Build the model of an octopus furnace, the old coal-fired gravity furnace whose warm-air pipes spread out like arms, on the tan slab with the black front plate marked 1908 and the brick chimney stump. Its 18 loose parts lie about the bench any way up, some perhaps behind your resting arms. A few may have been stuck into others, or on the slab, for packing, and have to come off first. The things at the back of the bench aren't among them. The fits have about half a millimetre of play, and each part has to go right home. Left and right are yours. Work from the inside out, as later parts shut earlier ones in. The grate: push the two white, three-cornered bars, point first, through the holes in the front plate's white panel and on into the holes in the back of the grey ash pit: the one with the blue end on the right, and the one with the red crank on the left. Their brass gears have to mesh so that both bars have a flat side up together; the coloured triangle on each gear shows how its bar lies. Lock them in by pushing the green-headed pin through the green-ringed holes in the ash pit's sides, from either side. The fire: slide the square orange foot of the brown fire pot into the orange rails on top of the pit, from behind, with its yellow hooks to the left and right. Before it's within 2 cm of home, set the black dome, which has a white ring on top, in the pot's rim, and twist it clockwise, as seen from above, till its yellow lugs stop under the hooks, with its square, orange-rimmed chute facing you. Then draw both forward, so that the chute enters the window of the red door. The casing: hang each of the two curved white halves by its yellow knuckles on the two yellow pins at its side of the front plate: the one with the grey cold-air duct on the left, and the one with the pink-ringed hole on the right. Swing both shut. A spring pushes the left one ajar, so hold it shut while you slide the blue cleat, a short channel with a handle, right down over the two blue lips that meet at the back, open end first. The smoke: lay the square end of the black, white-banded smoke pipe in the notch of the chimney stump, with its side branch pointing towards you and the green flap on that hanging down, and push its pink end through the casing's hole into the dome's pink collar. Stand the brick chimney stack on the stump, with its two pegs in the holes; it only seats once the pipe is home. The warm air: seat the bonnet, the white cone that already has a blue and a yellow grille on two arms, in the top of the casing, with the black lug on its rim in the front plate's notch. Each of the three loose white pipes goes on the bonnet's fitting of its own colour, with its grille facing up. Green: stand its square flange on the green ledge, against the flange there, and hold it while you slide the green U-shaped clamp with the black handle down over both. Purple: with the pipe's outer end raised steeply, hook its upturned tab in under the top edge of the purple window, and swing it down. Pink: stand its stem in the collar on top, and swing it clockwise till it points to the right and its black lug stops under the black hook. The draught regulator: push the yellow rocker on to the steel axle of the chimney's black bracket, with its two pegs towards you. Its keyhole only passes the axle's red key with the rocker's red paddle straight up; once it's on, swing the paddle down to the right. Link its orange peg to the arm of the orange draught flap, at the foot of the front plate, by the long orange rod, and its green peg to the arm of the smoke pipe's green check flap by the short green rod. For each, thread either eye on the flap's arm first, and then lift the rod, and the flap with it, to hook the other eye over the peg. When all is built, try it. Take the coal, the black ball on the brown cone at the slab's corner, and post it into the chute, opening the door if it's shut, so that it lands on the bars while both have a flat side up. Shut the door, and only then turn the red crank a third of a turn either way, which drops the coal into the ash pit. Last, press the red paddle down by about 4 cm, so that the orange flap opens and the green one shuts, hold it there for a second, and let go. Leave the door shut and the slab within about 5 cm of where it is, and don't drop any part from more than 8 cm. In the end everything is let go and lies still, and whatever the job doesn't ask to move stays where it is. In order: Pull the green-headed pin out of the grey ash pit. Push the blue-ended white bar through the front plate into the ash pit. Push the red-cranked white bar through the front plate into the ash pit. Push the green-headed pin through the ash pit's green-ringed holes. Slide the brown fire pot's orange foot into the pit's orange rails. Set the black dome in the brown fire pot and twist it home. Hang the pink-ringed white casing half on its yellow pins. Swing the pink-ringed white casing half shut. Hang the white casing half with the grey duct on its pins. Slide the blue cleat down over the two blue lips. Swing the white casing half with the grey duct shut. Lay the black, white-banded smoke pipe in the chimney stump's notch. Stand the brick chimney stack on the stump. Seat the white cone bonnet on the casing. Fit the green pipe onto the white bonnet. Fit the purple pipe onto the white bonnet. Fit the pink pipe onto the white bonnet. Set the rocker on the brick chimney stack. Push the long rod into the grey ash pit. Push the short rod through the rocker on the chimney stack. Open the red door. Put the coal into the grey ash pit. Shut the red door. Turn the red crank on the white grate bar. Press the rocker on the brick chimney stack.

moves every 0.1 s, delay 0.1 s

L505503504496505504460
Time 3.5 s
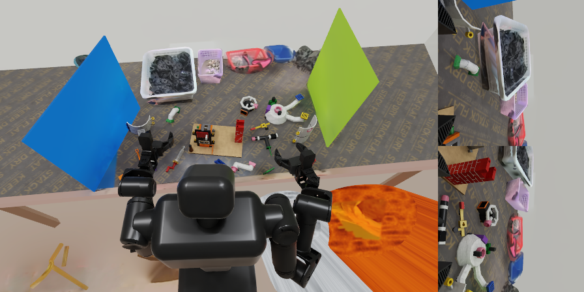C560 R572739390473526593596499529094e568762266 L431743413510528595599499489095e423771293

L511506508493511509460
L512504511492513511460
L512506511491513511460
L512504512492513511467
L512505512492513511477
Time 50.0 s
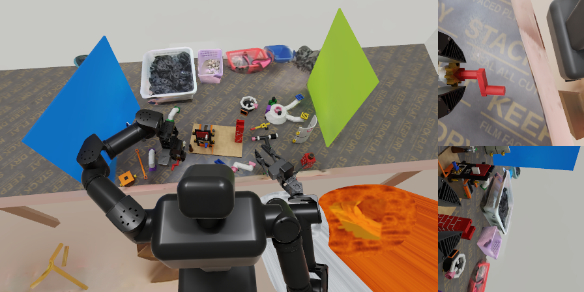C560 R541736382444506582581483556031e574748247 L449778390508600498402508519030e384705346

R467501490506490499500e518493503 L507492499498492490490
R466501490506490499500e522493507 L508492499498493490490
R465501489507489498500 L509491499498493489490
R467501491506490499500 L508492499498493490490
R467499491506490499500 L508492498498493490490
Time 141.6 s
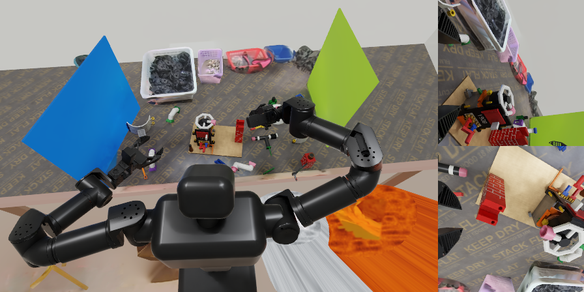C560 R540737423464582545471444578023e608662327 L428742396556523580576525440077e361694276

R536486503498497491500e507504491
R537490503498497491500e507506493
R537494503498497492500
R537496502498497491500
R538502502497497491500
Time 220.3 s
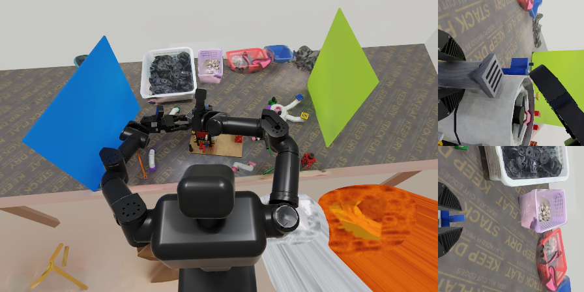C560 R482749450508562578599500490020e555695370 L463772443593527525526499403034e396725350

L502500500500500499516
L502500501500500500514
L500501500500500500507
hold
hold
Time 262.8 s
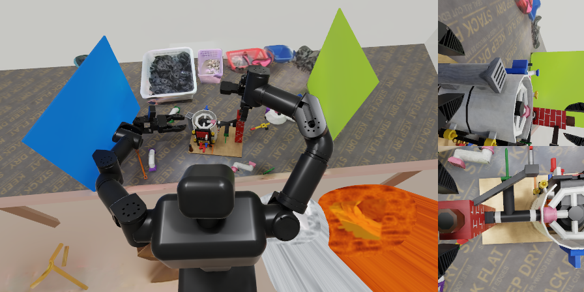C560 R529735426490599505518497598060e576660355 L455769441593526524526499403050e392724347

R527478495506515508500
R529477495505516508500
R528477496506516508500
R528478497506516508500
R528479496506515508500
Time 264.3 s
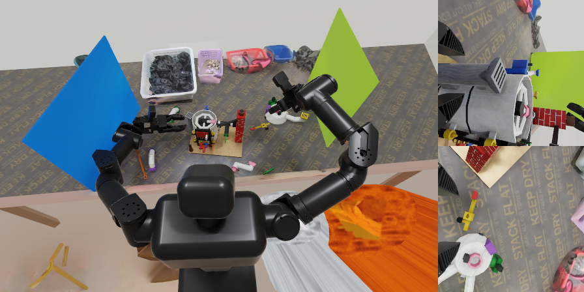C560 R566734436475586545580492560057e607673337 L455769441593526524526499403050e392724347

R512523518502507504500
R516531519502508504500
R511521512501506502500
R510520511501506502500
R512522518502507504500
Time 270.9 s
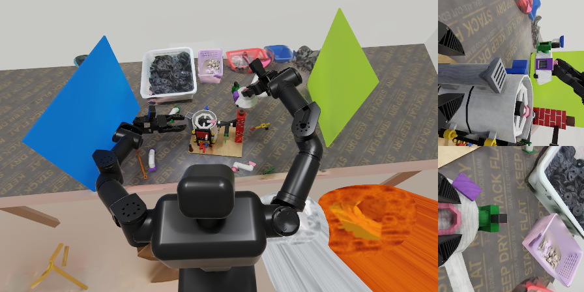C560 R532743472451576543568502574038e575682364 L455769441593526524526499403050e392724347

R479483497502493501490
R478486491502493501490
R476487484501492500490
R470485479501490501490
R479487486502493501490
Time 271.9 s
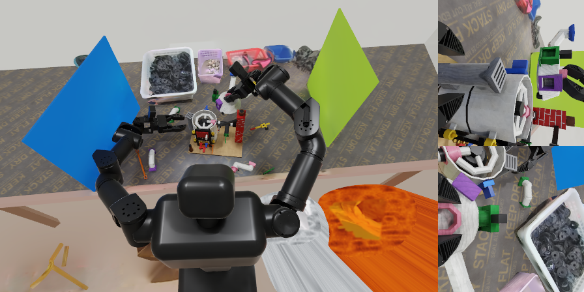C560 R507736455441576527543502590038e575675362 L455769441593526524526499403050e392724347

R474487481502492501490
R469485478501490501490
R478486486501493501490
R477487485502493501490
R474487481502492501490
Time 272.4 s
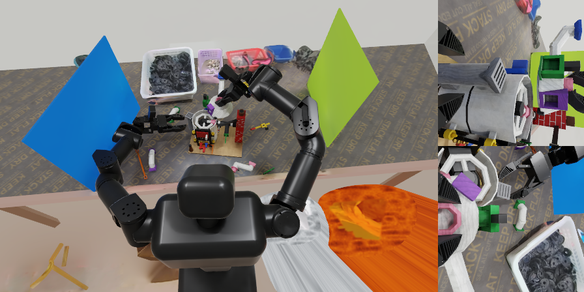C560 R496733446438576519531501595038e573673362 L455769441593526524526499403050e392724347

R469486478501490502490
R477487485501492502490
R480489486502493501490
R479490485502493500490
R476489484501493501490
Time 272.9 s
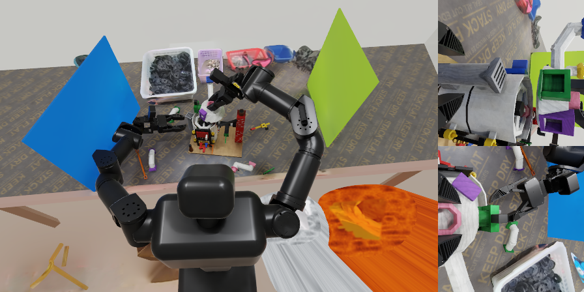C560 R484731437436576510517501598038e571671362 L455769441593526524526499403050e392724347

R481489488501494501490
R486490491501496501490
R490496495501498502490
R494500499
R498503500
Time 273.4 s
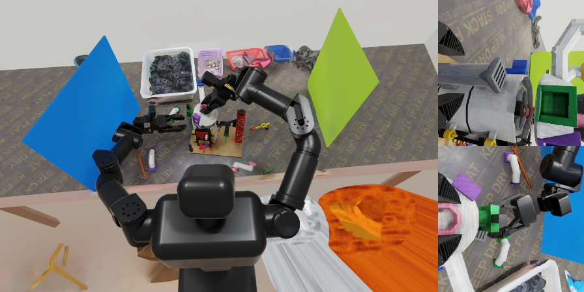C560 R478731433435576507511501599038e569670363 L455769441593526524526499403050e392724347

R499501501
R498501501501499501490
R498501501
R498502501
R498500501
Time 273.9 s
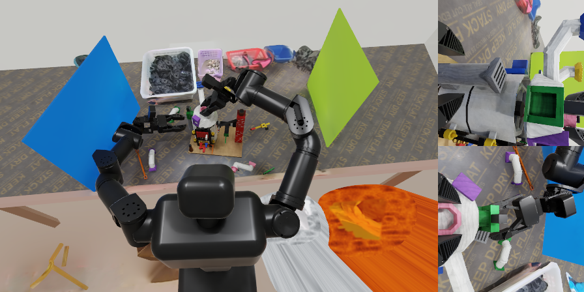C560 R478734432435576506511501599038e569672363 L455769441593526524526499403050e392724347

R499498501
R499496501
R499495502
R499495502
R499495502
R499495502
R499496501
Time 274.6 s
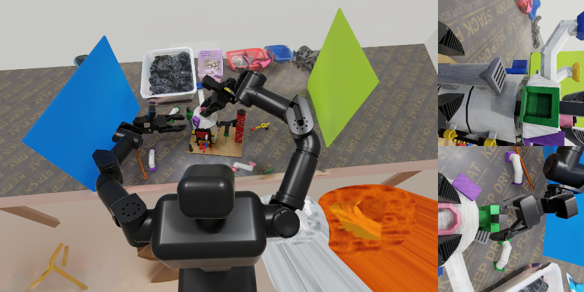C560 R478735432435576506510501599038e569672363 L455769441593526524526499403050e392724347

R499497501
R500498501
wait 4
R500502499
R500504498
R499504498
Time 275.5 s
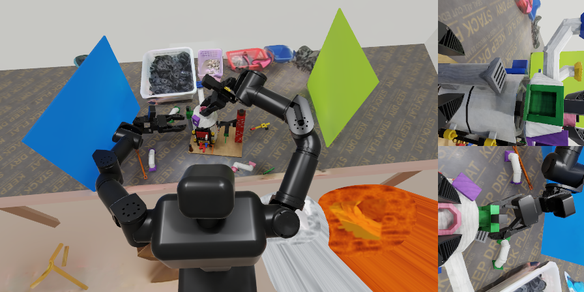C560 R478734433435575507511500599038e569672363 L455769441593526524526499403050e392724347

R499504498
R499503498
R499502498
R499502499
R500502499
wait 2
R500502499
R500503499500499500490
R500504499
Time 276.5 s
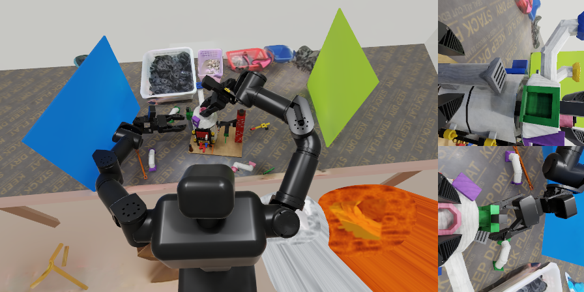C560 R477735432434575507510500599038e570673363 L455769441593526524526499403050e392724347

R500505499
R501505500
R501505501
R502504501
R502504501
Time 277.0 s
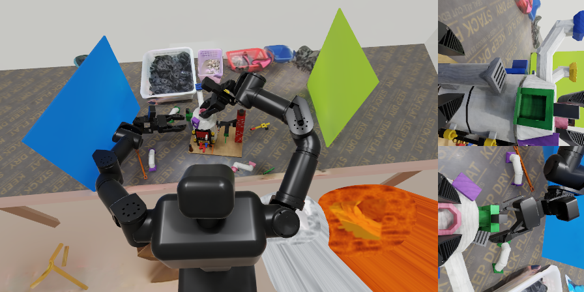C560 R477737432434575506509500600038e570674364 L455769441593526524526499403050e392724347

R501505501
R501505501
R501507500
R501508500
R501507500
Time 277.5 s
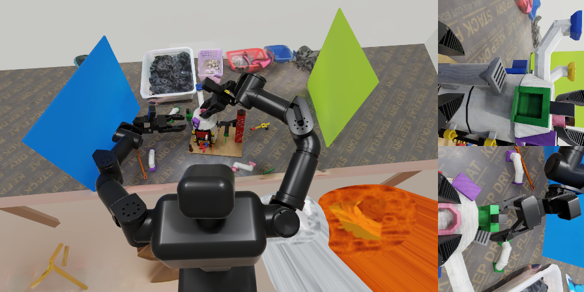C560 R477738432434575507510500600038e570674364 L455769441593526524526499403050e392724347

R501505499
R501504499
R501504499
R501504499
R501504499
R501504499
R500504499
R500503499
R500500500
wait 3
R500501500500500500516
R500500500500500500516
R500500500500500500514
R501500500500500500506
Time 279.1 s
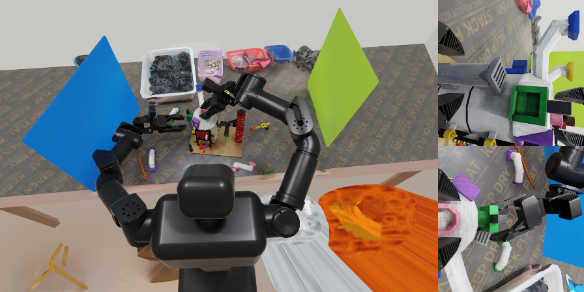C560 R477738432434575506509500600051e570674364 L455769441593526524526499403050e392724347

hold
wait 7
R504495500
R508490499
R511487500
R511487500
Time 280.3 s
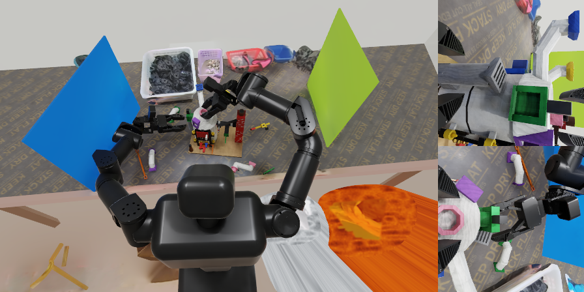C560 R480735432434575506509500600052e572673363 L455769441593526524526499403050e391724346

R511488500
R511488500
R507493500 L499492501499493501500
R502497500 L498483502498486502500
L490485503498485502494
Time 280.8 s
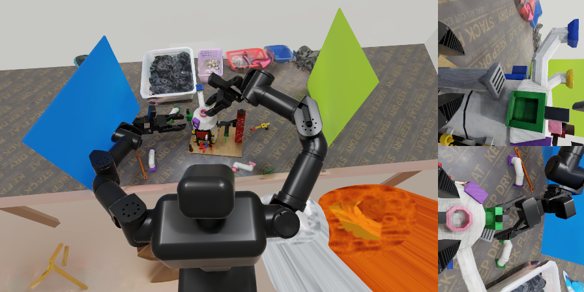C560 R484731432434575506509500600052e575671361 L453768443591527532534498406050e388722344

L486494507499485502494
L478503511498484503495
L476504512498484502500
L475504513498484502500
L475505514498483502500
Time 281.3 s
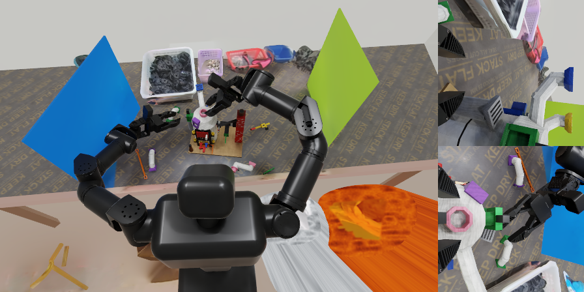C560 R484731432434575506509500600052e575671361 L443766449576532557561498421044e377716336

L475504514498483502500
L476504514498484502500
L477508513498484502500
L480509511498485502500e500507496
L490508505499491501500e500507497
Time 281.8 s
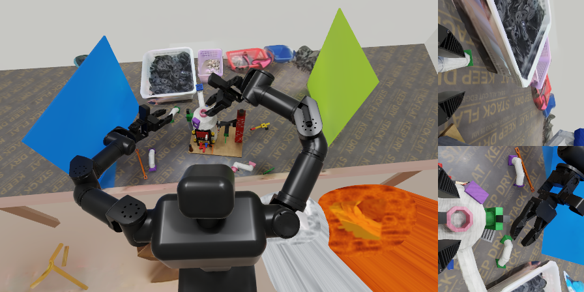C560 R484731432434575506509500600052e575671361 L429770457553538576582499443044e375715333

L497511502499494500500
L499515500499494501500
L503517499499496501500
L504514498499497500500
L502511500499497500500
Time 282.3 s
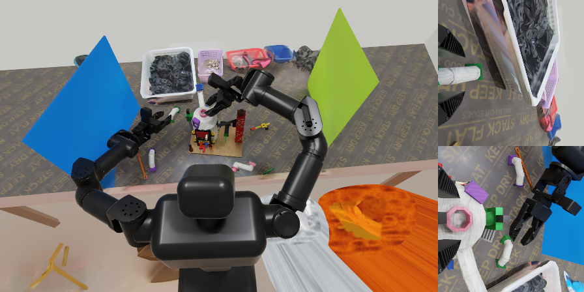C560 R484731432434575506509500600052e575671361 L426775459543539581589500453044e375718333

L501509499500498500500
L503507500500498500500
L501509500
L502508500499498500500
L500509499
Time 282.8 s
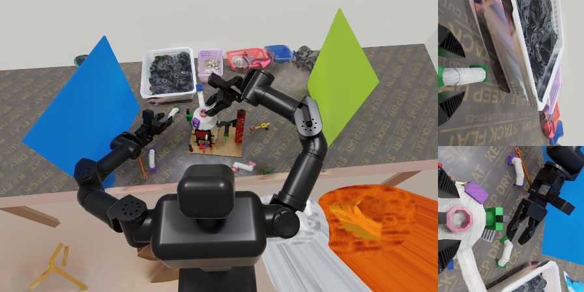C560 R484731432434575506509500600052e575671361 L426779459539540583590500457044e376720333

L502506499
L502503499
hold
hold
L506505507499498500500
L509508513498498501500
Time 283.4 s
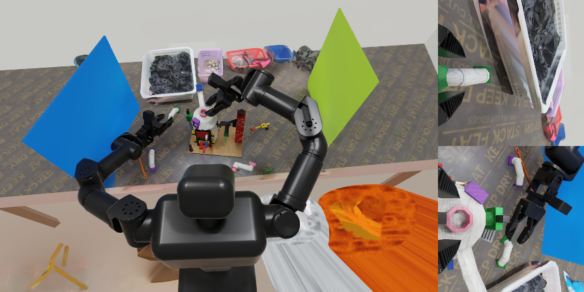C560 R484731432434575506509500600052e575671361 L426781460537541584592500460044e378721334

L512507514498499500500
L505503511
L504503509
L503503508
L504503508
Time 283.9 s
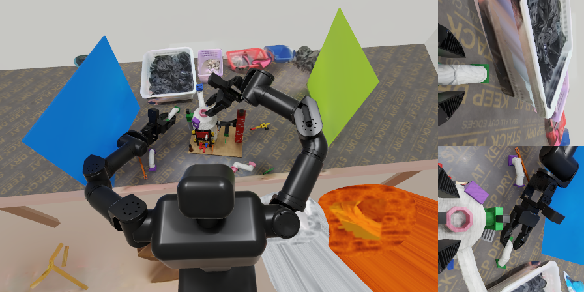C560 R484731432434575506509500600052e575671361 L430784464536542583592499461044e382723339

L502502506
L503501506
L503502506
L504502507
L502501505
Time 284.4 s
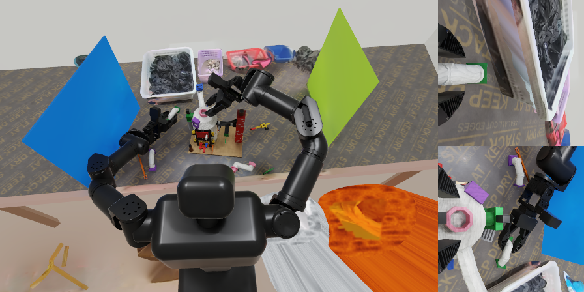C560 R484731432434575506509500600052e575671361 L431785467536542583592499461044e385724341

L501500502
hold
hold
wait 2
L501499500499500500460
L500499500499500500460
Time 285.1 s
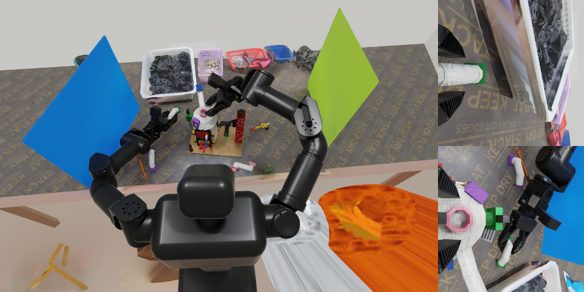C560 R484731432434575506509500600052e575671361 L432786468536543583592499461039e386724342

L500499501500500500466
L500500500500500500475
L500500500500500500475
L500500500500500500475
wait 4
L501483492500497500490
L502466484500494500490
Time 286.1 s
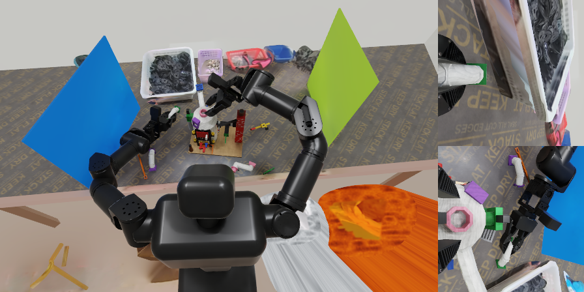C560 R484731432434575506509500600052e575671361 L432785467535543583592499462026e385724341

L504472475502492500490
L506489468502491500490
L508506460500491499490
L505504475500495499490
L505504475500494499490
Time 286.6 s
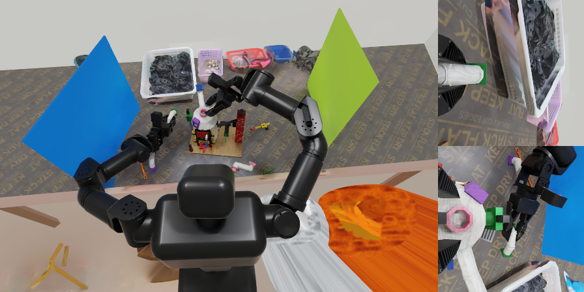C560 R484731432434575506509500600052e575671361 L432777454521541589597500477026e376721332

L501502470500490500490
L506505464500491500490
L504504476500495500490e497509487
L503504480500496500490e498509489
L499501482500494500490
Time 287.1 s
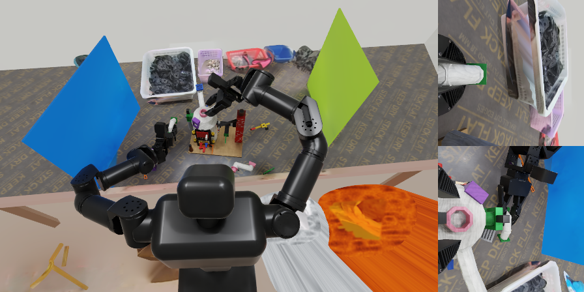C560 R484731432434575506509500600052e575671361 L433779441509541591599501490026e373723326

L503502482500495499490
L502501485500496499490
L501503487500497500490
L500502490500497500490
L500502491
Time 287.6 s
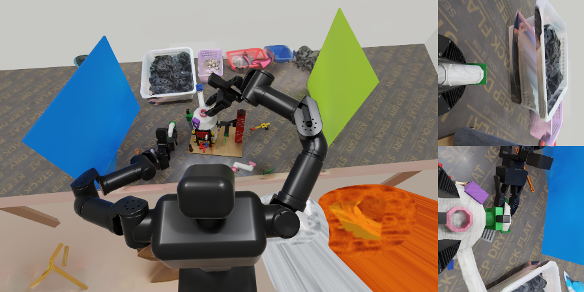C560 R484731432434575506509500600052e575671361 L433779434502540592600500498026e373725324

L501501492500498500490
L500501492500497501490
L501502491
L502501494
L501501497
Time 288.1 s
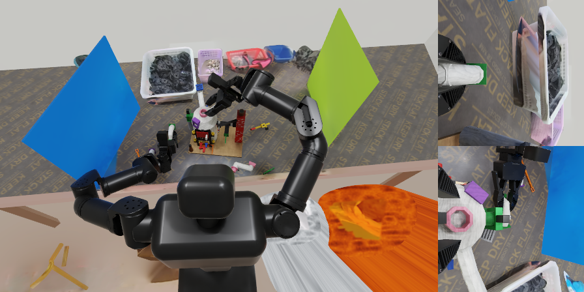C560 R484731432434575506509500600052e575671361 L434779431499540592600500501026e373726323

hold
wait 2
L499503499
L499506499
L498508500
L499508500
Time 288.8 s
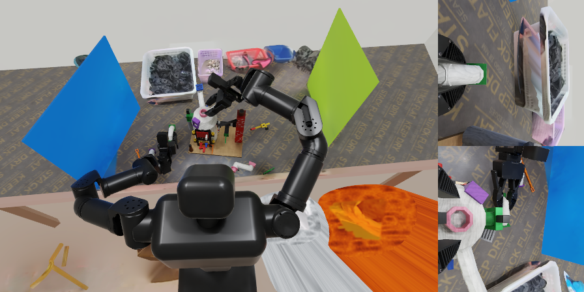C560 R484731432434575506509500600052e575671361 L433781430498540592600501502026e373726323

L500508500
L501508499
L500508500
L500508500499501500490
L500507500
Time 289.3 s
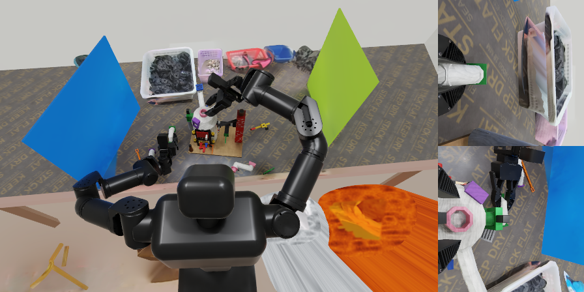C560 R484731432434575506509500600052e575671361 L433784430498540592600500502026e373727323

L499506500
L500507499
L500506499
L501506500
L500505500
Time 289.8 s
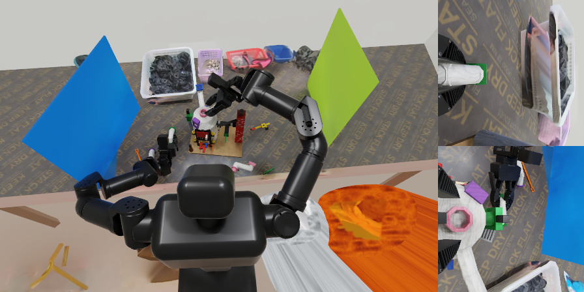C560 R484731432434575506509500600052e575671361 L433786430499540592600500501025e374728322

L500500500
hold
hold
hold
L500501500501500500518
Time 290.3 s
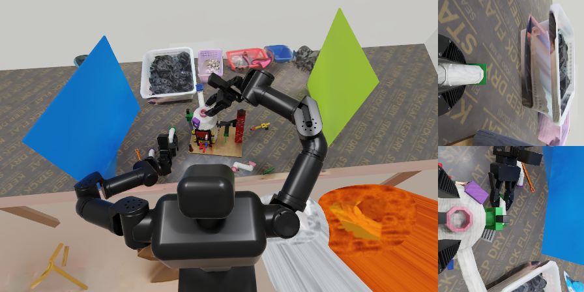C560 R484731432434575506509500600052e575671361 L433786430499540591600500501026e374728323

L500501500501500500518
L499501500500500500516
L500501500500500500507
hold
hold
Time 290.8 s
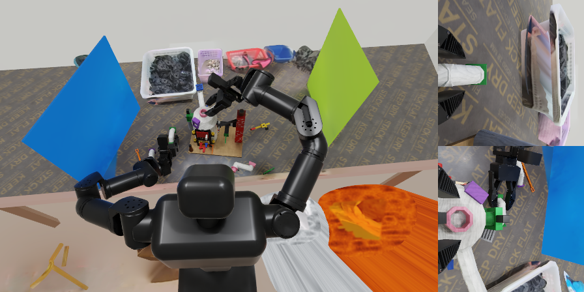C560 R484731432434575506509500600052e575671361 L433786430499540592600500501042e374728322

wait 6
L500497493
L500494487
L500493484
L501494486
L501495488
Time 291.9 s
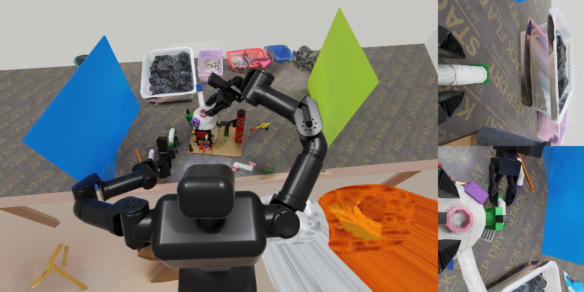C560 R484731432434575506509500600052e575671361 L433784425499540592600500501042e372727320

L500497493
L499497495
L499497494
L500496493
L500497492
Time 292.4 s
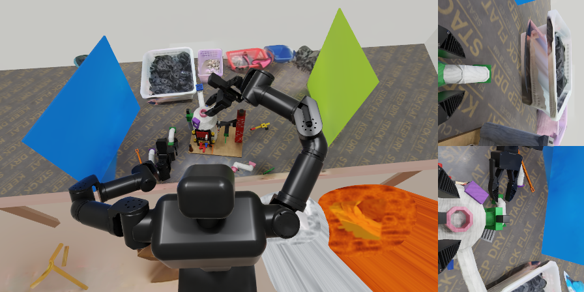C560 R484731432434575506509500600052e575671361 L433782422499540592600500501042e371726319

L500496492
L499498495
L499499498
hold
hold
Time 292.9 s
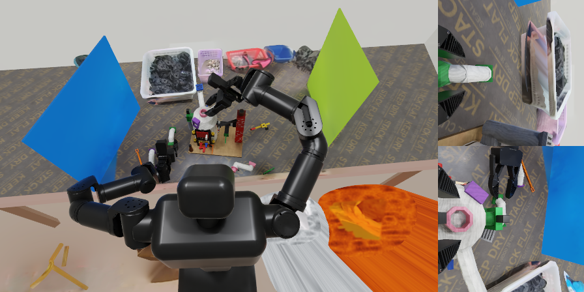C560 R484731432434575506509500600052e575671361 L433782420499540592600500501042e369724316

L499494495502505506500
L499488491504511511500
L498486490504513513500
L497485490504513514500
L498485490505513514500
L498485490505512513500
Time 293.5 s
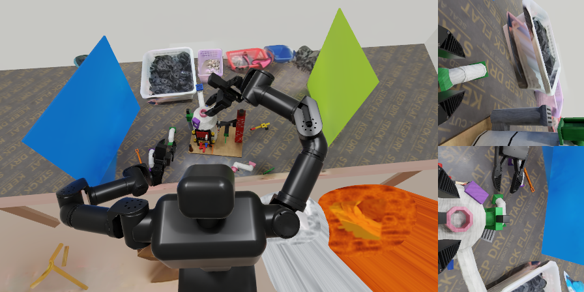C560 R484731432434575506509500600052e575671361 L432775415512533594595524480042e365717310

L499486490504512513500
L498485490505513513500
L498485490505513513500
L497486489504512514500
L498485490505513514500
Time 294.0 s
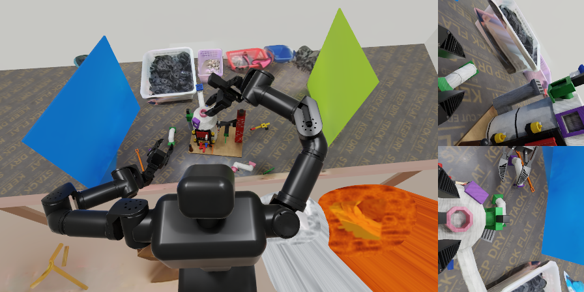C560 R484731432434575506509500600052e575671361 L432769410525529592581546463042e361709303

L498485490505513513500
L497485490505512513500
L497484491505512513500
L497484492505512513500
L497485492505512513500
